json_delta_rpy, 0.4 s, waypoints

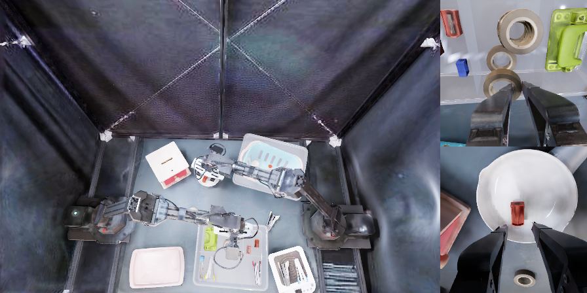R 201 66 52, 5 12 -99, -35 -93 -13, 28. L -41 -53 78, 1 4 -100, 2 100 4, 11. Camera -222 1 1250, 44 0 -90, 2 -100 1

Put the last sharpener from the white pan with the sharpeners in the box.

{"right": {"position": {"x": -0.2, "y": -0.3, "z": -0.4}, "rotation": {"roll": 0.2, "pitch": -0.1, "yaw": -0.2}, "grip": 0.46}, "left": {"position": {"x": -5.9, "y": -2.4, "z": 10.7}, "rotation": {"roll": -1.4, "pitch": 0.4, "yaw": -0.2}, "grip": 0.00}}
